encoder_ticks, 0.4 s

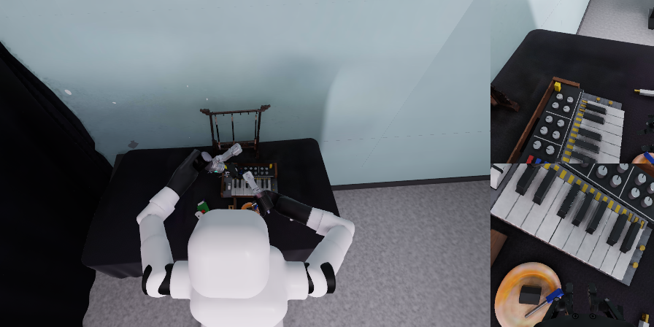R joints 52 35 -73 -104 107 49 -70, 445 -96 65, 47 1 -88, 42 -88 21, 20. L joints -63 24 63 -61 -28 32 -50, 567 2 133, 23 -67 -70, -95 -32 0, 29. Camera -148 -30 1257, 57 1 -82, -1 -100 -1
2637,2442,1217,864,3267,2603,1247,20,1333,2320,2766,1352,1725,2412,1484,29

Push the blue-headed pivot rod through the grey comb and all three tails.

2915,2443,899,851,2776,2808,1820,21,1333,2320,2766,1352,1725,2412,1484,30
